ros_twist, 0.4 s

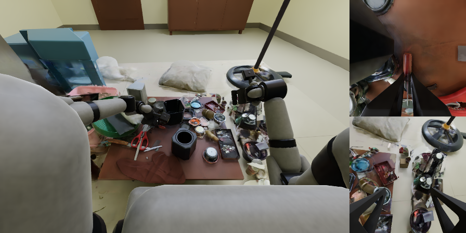R 594 -276 179, 74 -11 -66, 1 -98 18, 89. L 546 155 16, 9 -31 -95, -91 36 -21, 13. Base. Camera 66 62 578, 70 0 -72, 0 -100 1

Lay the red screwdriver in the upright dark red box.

right_twist: {linear: {x: -0.001, y: 0.037, z: 0.026}, angular: {x: -0.20, y: -0.13, z: 0.20}}
right_gripper: {position: 0.032}
left_twist: {linear: {x: -0.024, y: -0.002, z: 0.084}, angular: {x: -0.08, y: 0.04, z: 0.04}}
left_gripper: {position: 0.000}
cmd_vel: {linear: {x: 0.000, y: 0.000}, angular: {z: 0.000}}
